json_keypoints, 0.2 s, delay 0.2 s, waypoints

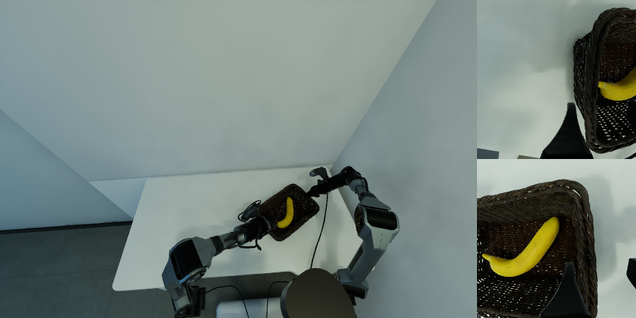R 400 -306 125, 16 44 -88, 51 -80 -31, 56. L 238 -39 131, 33 -21 -92, 50 -79 35, 56. Camera -57 68 962, 65 0 -76, -5 -100 -3
{"right": {"points": [380.8, -359.3, 230.9, 380.5, -275.6, 136.9, 418.9, -336.4, 113.2]}, "left": {"points": [198.6, -14.6, 241.8, 257.0, -69.2, 144.5, 218.8, -9.3, 117.7]}}

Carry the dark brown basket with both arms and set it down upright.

{"right": {"points": [388.8, -339.6, 196.4, 391.1, -260.7, 100.4, 424.5, -312.3, 80.6]}, "left": {"points": [213.0, -22.1, 203.1, 268.4, -72.2, 103.9, 235.9, -21.5, 81.0]}}
